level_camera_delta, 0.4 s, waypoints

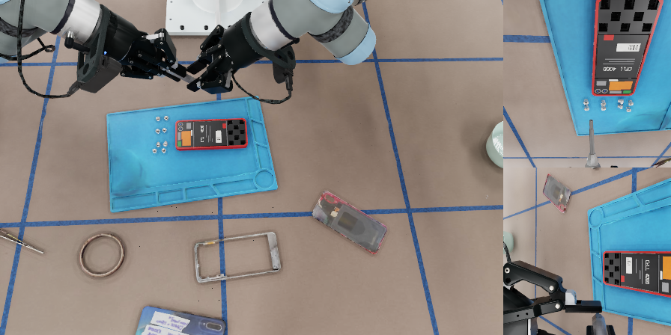R -109 627 476, 70 71 4, -71 71 -4, 15. L -79 646 479, -71 70 -4, 6 0 -100, 38. Camera 805, 5 91 41, 100 -5 0

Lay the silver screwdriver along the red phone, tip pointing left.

R500500500500500500485 L499500500500501499462
